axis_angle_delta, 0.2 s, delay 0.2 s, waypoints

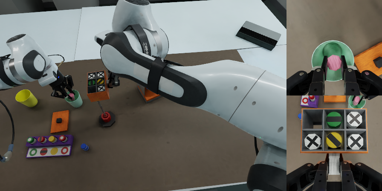R 533 92 274, -4 36 -93, 100 7 -2, 19. L 612 331 95, -13 -20 -97, -90 43 4, 26. Camera 145 -5 810, 51 -5 -86, -10 -99 0

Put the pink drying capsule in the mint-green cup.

right position: 0.0 0.0 0.1; rotation: -0.85 -0.06 0.52 0.6; gripper: 0.0
left position: 0.0 -0.3 -1.5; rotation: -0.66 -0.74 -0.13 1.7; gripper: 0.0
